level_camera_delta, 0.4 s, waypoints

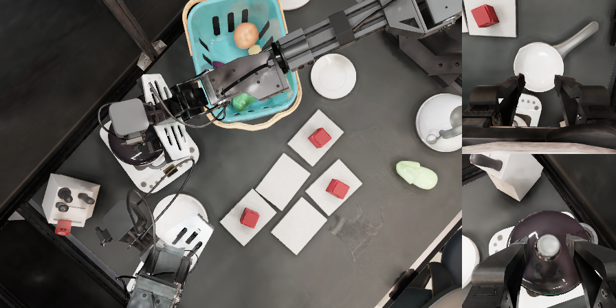R -171 652 47, -72 63 -27, -35 0 94, 49. L -78 623 -149, 1 100 0, -67 1 -74, 47. Camera 781, 1 100 2, 100 -1 0

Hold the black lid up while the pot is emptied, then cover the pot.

R500503500500500500451 L500500500500500500501
